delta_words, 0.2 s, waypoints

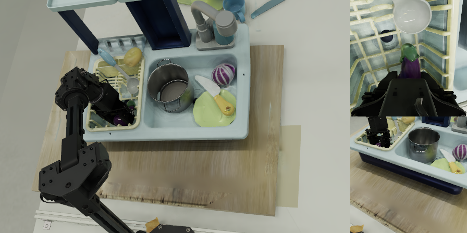R -346 746 335, 22 96 -19, 94 -26 -21, 34. Camera 814, -26 88 39, 96 28 0

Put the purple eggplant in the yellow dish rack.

R down 1 tipright 1 open 13
